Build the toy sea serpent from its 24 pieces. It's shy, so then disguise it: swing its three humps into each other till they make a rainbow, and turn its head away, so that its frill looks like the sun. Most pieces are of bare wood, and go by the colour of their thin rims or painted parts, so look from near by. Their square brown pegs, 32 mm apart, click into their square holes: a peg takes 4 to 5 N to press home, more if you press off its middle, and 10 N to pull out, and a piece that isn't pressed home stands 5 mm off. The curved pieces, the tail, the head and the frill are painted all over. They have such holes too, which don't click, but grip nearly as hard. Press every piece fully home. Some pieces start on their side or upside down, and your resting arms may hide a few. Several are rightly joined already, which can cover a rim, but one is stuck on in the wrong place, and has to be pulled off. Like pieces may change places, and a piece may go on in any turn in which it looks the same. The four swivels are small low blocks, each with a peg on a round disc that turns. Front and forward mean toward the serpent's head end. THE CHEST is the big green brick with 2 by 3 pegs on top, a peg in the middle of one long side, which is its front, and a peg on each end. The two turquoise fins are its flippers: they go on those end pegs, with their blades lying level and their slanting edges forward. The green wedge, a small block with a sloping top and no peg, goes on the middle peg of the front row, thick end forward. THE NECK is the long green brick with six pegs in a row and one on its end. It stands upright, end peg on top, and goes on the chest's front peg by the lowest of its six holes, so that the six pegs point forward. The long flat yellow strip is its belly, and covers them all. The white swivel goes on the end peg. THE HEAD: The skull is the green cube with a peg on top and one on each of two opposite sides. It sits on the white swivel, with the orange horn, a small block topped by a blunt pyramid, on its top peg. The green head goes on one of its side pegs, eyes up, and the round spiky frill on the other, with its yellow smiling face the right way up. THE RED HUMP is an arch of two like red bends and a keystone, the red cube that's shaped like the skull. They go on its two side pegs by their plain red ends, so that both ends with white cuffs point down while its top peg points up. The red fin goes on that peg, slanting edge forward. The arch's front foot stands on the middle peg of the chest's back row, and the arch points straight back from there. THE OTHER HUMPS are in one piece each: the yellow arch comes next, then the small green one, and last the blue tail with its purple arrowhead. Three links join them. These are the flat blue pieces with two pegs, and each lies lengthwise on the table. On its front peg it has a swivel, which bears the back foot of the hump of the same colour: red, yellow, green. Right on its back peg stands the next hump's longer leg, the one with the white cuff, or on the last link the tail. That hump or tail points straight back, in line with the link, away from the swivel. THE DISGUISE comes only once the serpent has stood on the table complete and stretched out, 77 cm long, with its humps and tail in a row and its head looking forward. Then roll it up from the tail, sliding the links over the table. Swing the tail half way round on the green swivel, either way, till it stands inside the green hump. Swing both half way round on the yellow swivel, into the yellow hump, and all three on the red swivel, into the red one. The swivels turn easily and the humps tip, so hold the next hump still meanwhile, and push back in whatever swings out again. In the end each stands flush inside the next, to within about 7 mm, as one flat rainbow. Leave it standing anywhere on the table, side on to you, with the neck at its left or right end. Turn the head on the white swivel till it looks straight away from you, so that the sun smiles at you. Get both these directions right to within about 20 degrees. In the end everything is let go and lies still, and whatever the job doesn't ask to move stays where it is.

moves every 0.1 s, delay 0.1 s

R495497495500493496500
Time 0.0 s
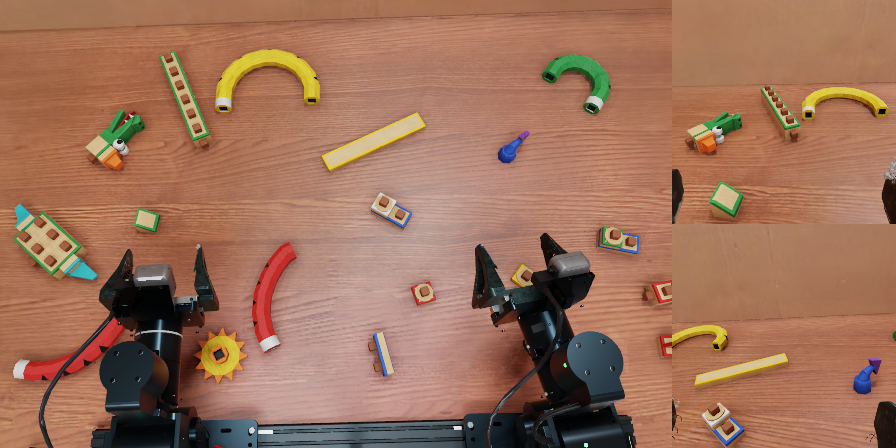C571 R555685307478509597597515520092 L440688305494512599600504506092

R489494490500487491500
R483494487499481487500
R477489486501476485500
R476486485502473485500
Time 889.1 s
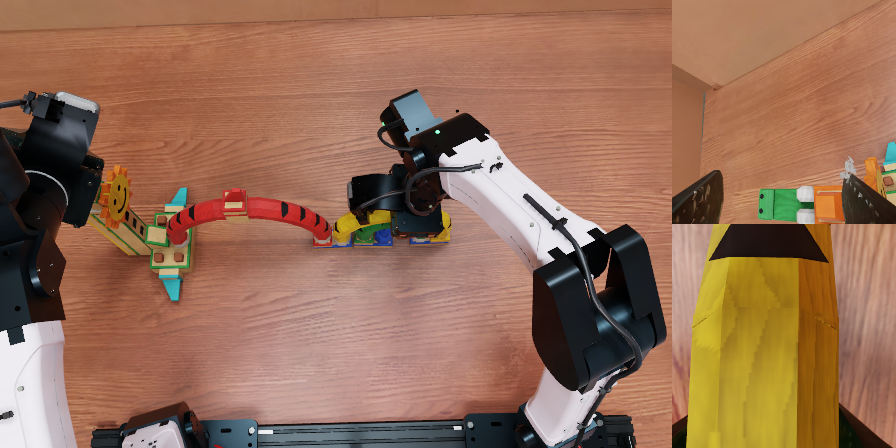C571 R522712324483599499496500600050 L420646323477558579586550488055

R498501498
R498501498
R498501498
R498501498
R499501497
R499502497
R500501497
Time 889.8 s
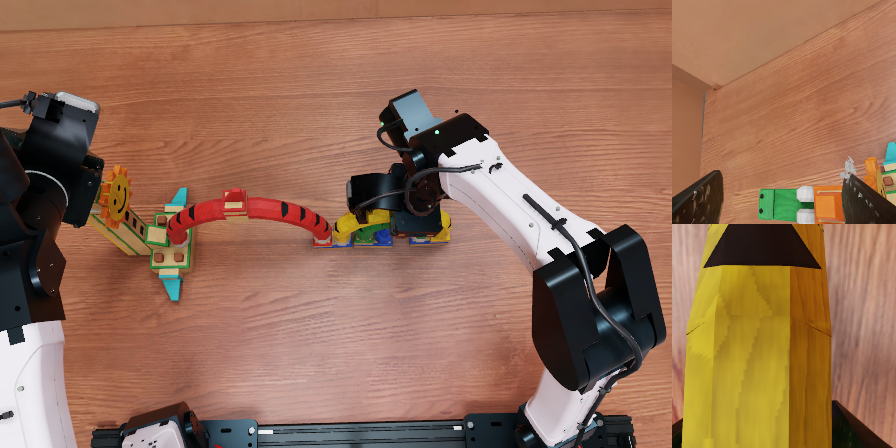C571 R521712324483599500497500600050 L420646323477558579586550488055

R500502497
R500501497
R500501497
R500501497499500500460
R500501497499500500460
R500501497499500500470
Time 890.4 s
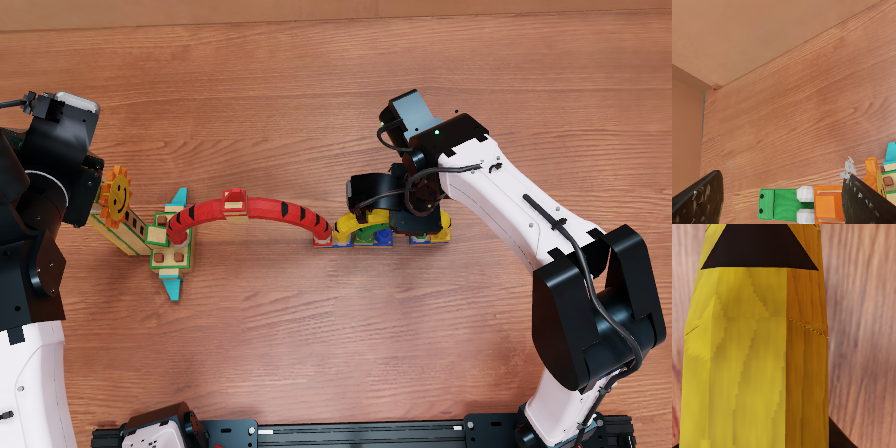C571 R521712324483599500497500600029 L420646323477558579586550488055

R500501497499500500474
R500501497499500500474
R500502497499500500473
R500502497
R500501497
R500501497
R500502497
R500501497
R500501497
R500501497
R500501497
R500501497
R500501497
R500501497
R500501497
R500501497
R500498488501508501490
R501494479501516502490
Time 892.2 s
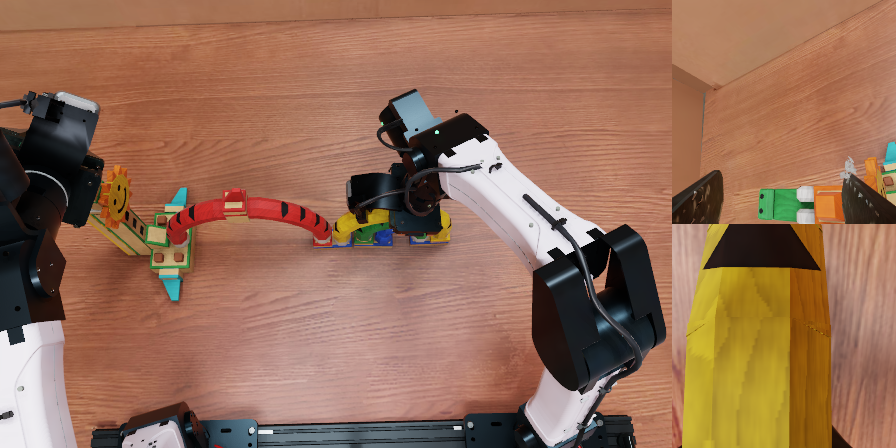C571 R521712324483599501498499600028 L420646323477558579586550488055

R500494472500523502490
R498495472499527502490
R496495477500529502490
R494495478500529502490
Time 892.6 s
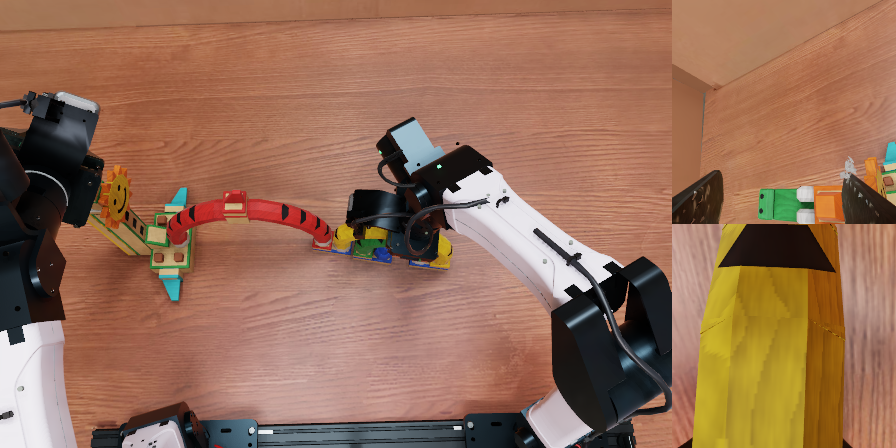C571 R521712314483598505521499598028 L420646323477558579586550488055

R493495480500530502490
R491496481500530502490
R489496482500531502490
R488496483501531502490
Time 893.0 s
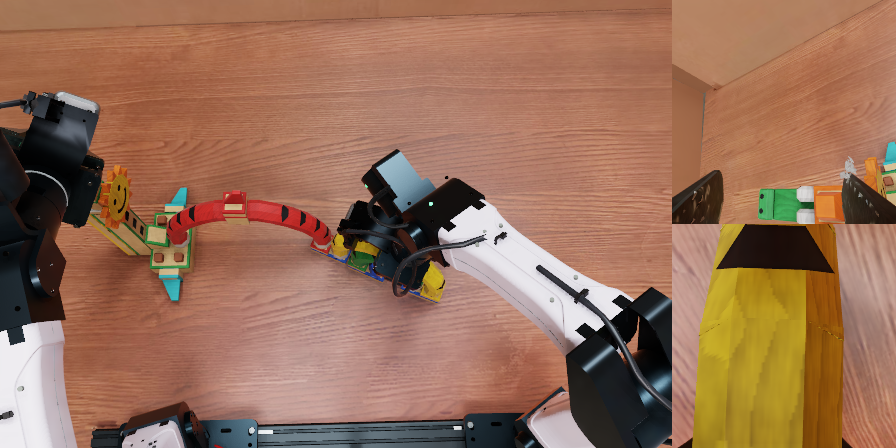C571 R518712307485599508543500590028 L420646323477558579586550488055

R487496484501531502490
R486496485501531503490
R482495489501531503490
R478493492501531504490
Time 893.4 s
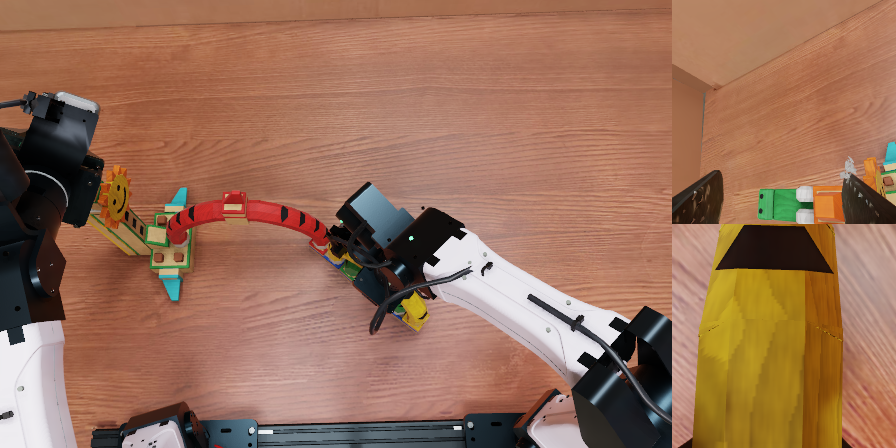C571 R512712299488599512569500573028 L420646323477558579586550488055

R474492496501532504490
R470491501502532504490
R468491503502532504490
R468492503502532504490
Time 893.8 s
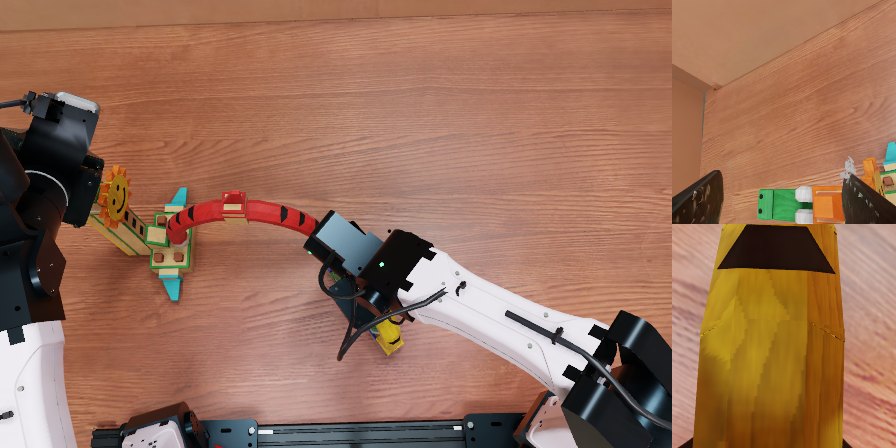C571 R506712295491599514584500554028 L420646323477558579586550488055

R469492503502532504490
R469492504502532504490
R468492505502531504490
R468492506502531504490
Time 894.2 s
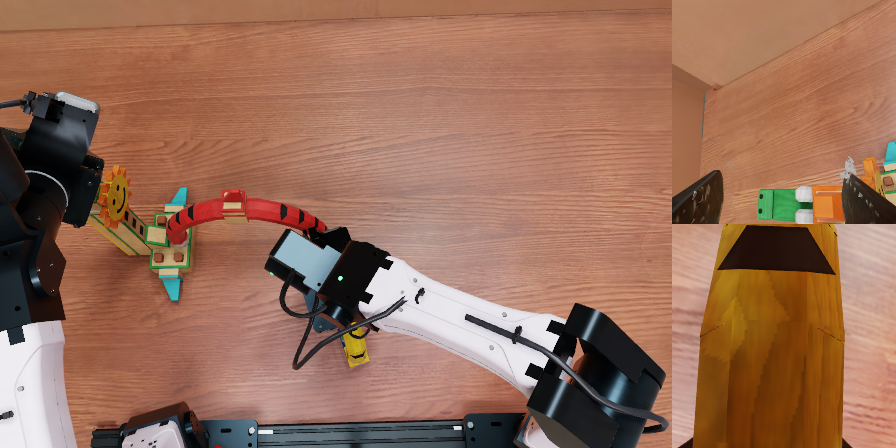C571 R497712292496599516597500524028 L420646323477558579586550488055

R468493507502531504490
R468493509502531504490
R468494511502530504490
R471495512502528504490
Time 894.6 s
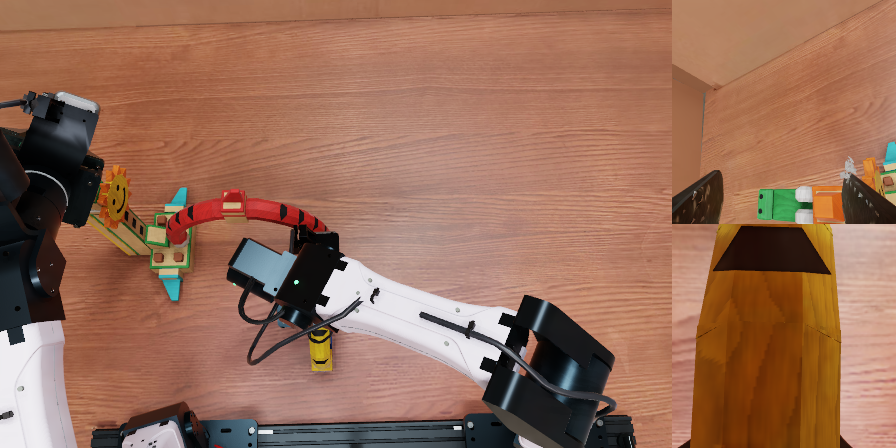C571 R489712291501599516600500495028 L420646323477558579586550488055

R476495512503522503490
R480496512503519503490
R482496512503517502490
R483497512503515502490
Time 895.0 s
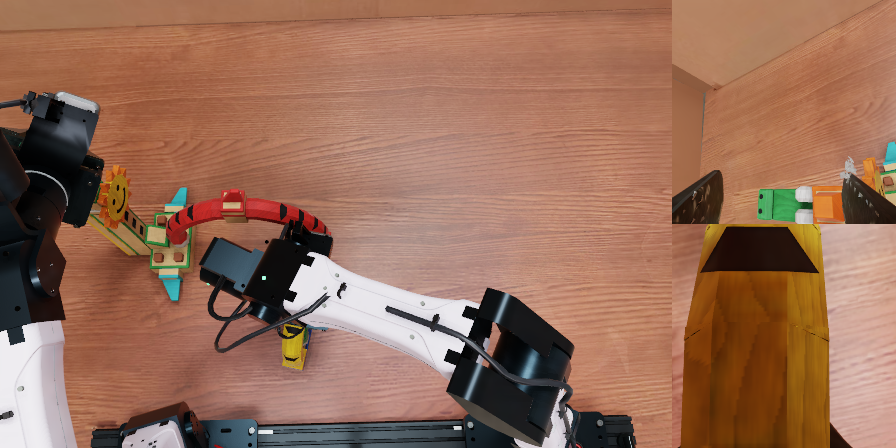C571 R484712292504599515597500477028 L420646323477558579586550488055

R483497512503514502490
R486497511503510502490
R491499510502507501490
R496500508502504501490
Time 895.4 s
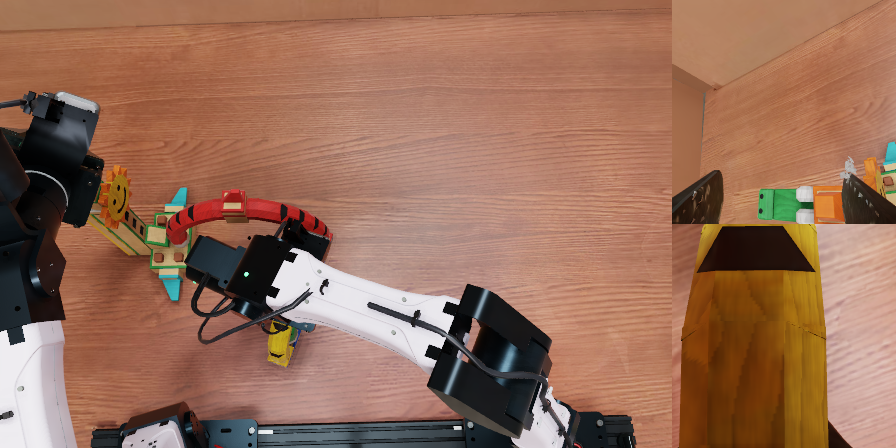C571 R482712293506599515594499465028 L420646323477558579586550488055

R497501508
R498501507
R498501507
R498501507
R498501507
R499501507
R498501507
R498501507
R498501507
R498501507
R499501507
R498501507
R499501506
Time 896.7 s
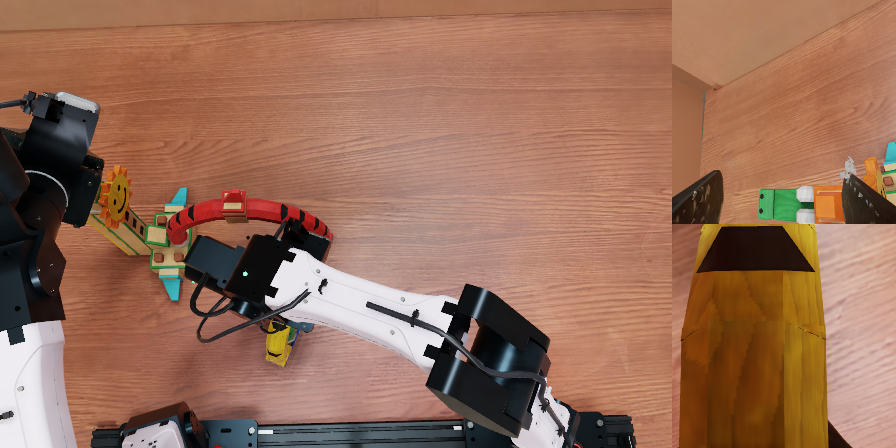C571 R481712293506599515593500464028 L420646323477558579586550488055

R499501506
R499501503501500500490
R500500500
R500500501500500500519
R500500501500500500519
R500500501500500500517
hold
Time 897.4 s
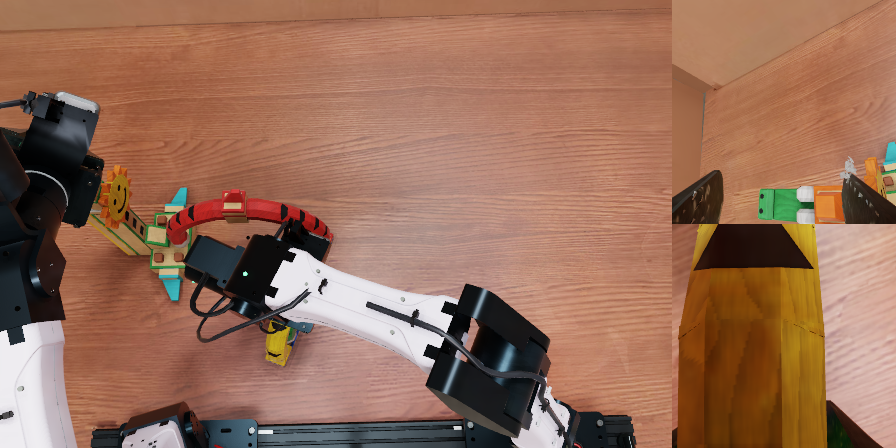C571 R481712292506599514593500463046 L420646323477558579586550488055

R500500502
R501500502
R501500502
R499478500502500501500
R497457498503500503500
R493445499504499507500
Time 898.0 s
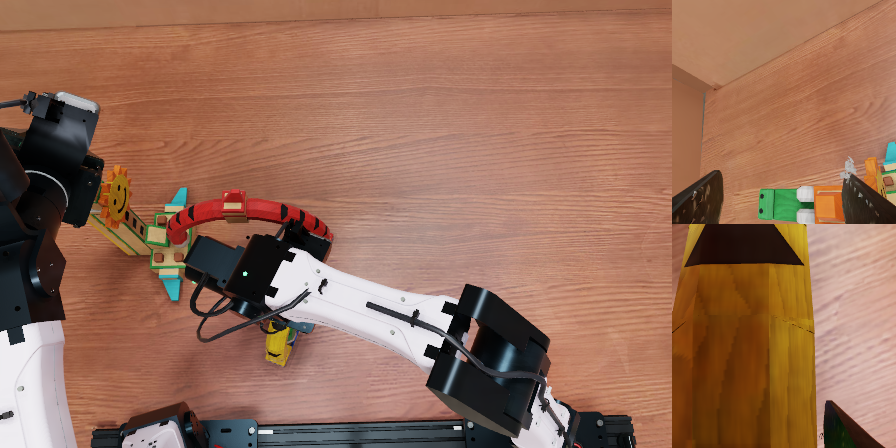C571 R482711292508599513593498463046 L420646323477558579586550488055

R489441500506498511500
R494440499506497511500
R496440498506497511500
R502440496506494513460
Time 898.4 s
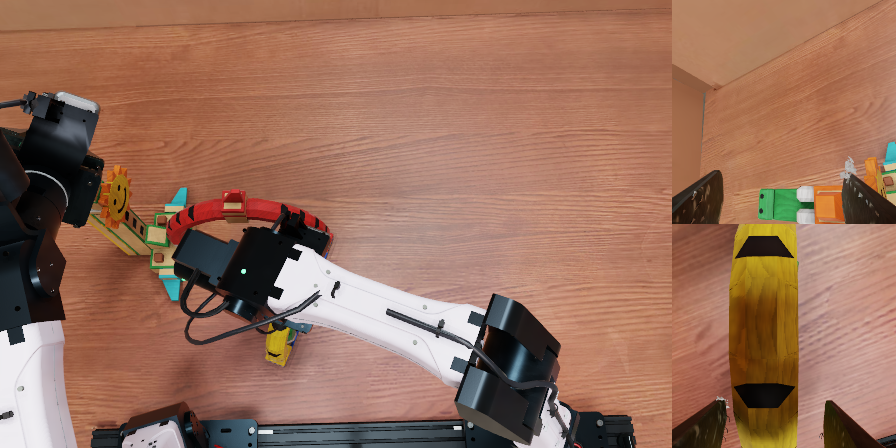C571 R481697290503599515593503464046 L420646323477558579586550488055

R509442493507490515460
R513442492508487517476
R516447492509484517500
R514456493511483517500
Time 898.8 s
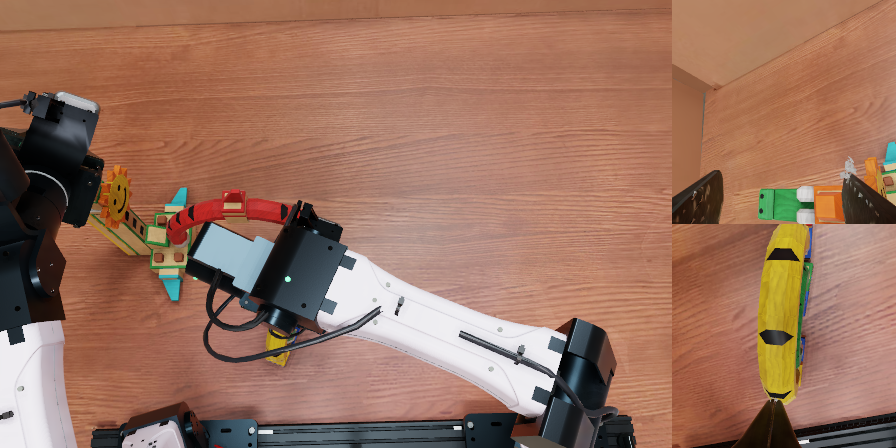C571 R483683288487597521594519471000 L420646323477558579586550488055

R515462493511482515500
R516467494512481513500
R514469494513481512500
R514474496514481511500
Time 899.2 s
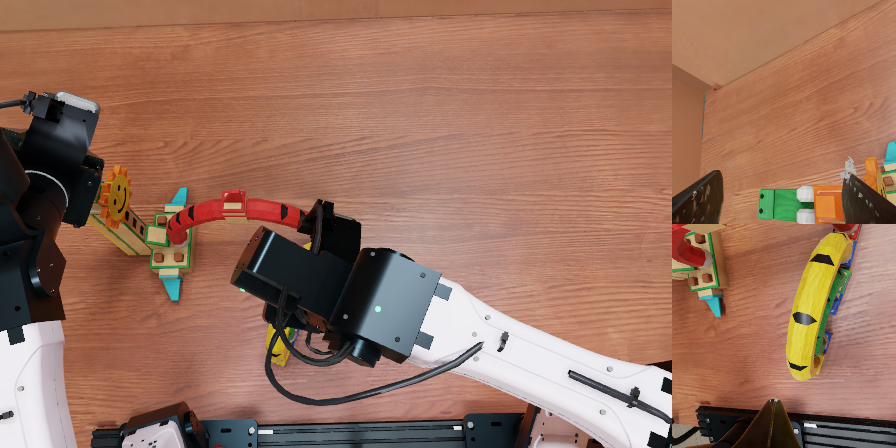C571 R486670286463589527591541492000 L420646323477558579586550488055

R514477497515481510500
R513482497517480509500
R511486497518480508500
R509491498518480506500
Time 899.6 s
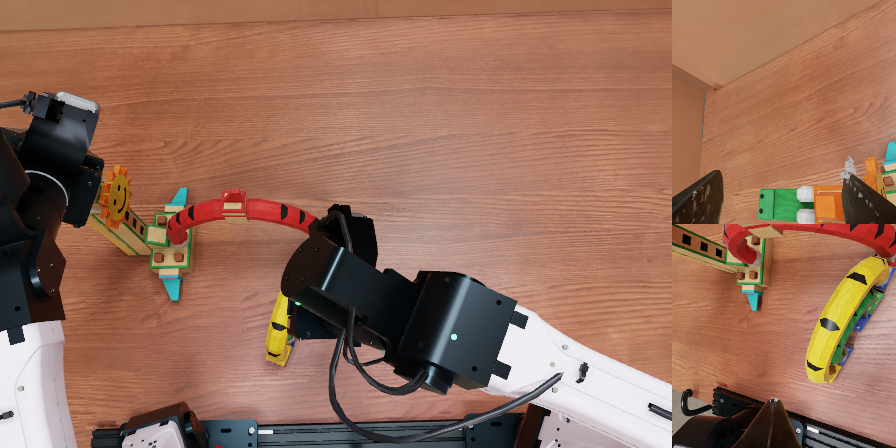C571 R488665285448579531585551512000 L420646323477558579586550488055

R508494499519480504500
R506498499520480503500
R505501499521480502500
R504504499521481501500
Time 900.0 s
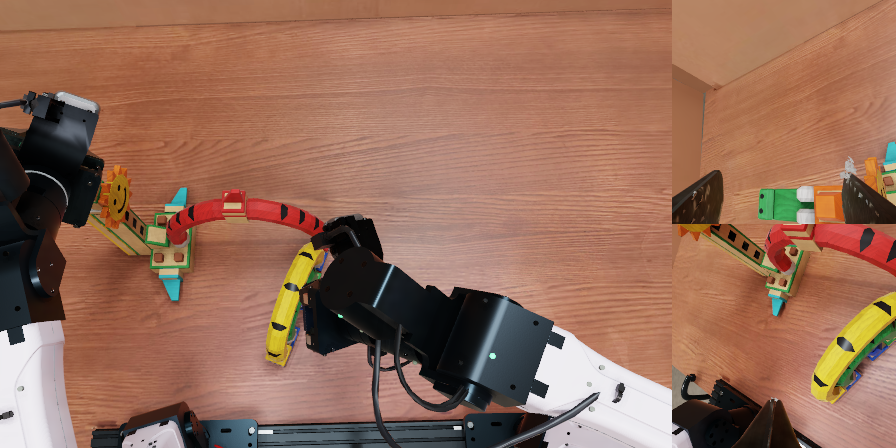C571 R488665284436569534576554536000 L420646323477558579586550488055

R503506499522481501500
R503508499522481500500
R504509500523482500500
R504509499523482500500
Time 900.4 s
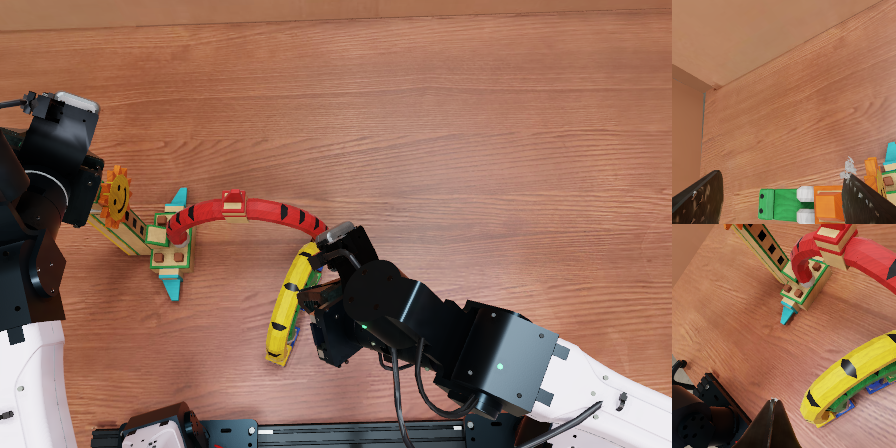C571 R487668284428560534566547558000 L420646323477558579586550488055

R504510499524483499500
R505510498524483499500
R505511498525484498500
R505513498525484498500
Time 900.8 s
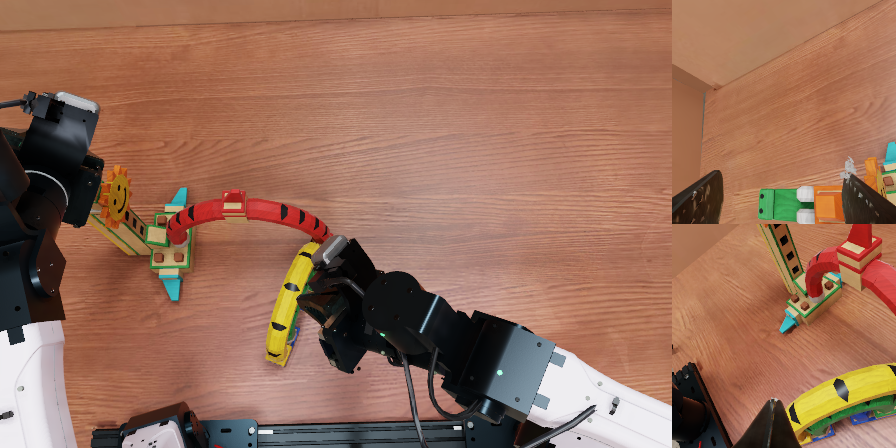C571 R487673284421551534555533577000 L420646323477558579586550488055

R505515498526484497500
R505521498525484496500
R504525498525484495500
R504532497524485493500
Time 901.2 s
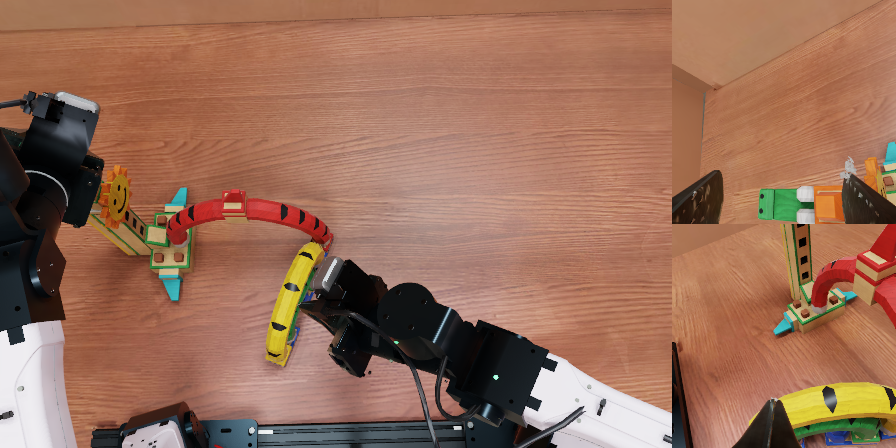C571 R487680284417544533542513590000 L420646323477558579586550488055

R504538497522485491500
R504533498516489491500
R505535498515489490500
R504535498516488491500
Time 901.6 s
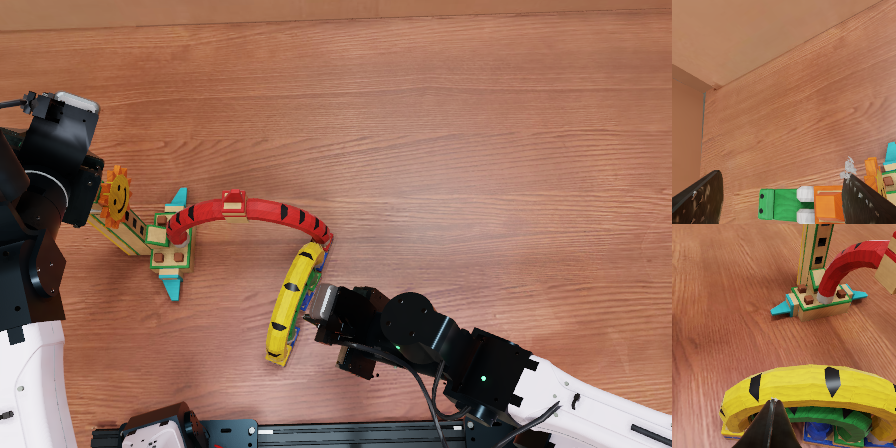C571 R488690283416544530530494595000 L420646323477558579586550488055

R505534499514489491500
R508538497512489489500
R508537496512489490500
R508541495511488489500
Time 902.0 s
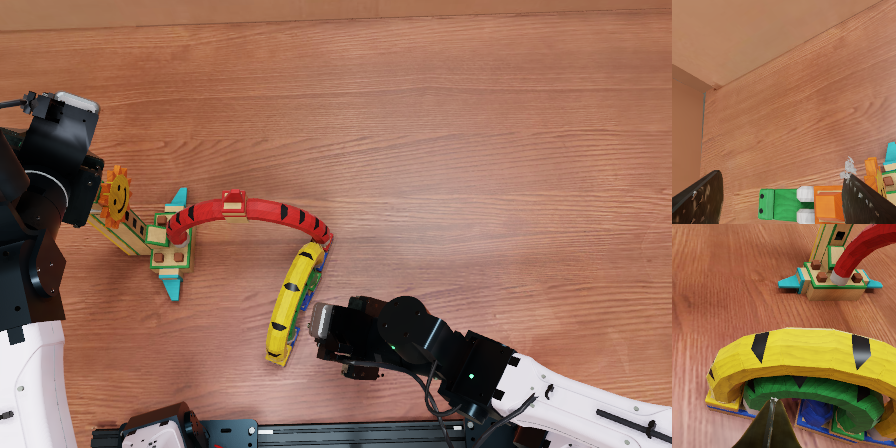C571 R489703282417549526518479596000 L420646323477558579586550488055

R510544494509488488500
R511542494508489488500
R511537494507490490500
R509528496506492492500
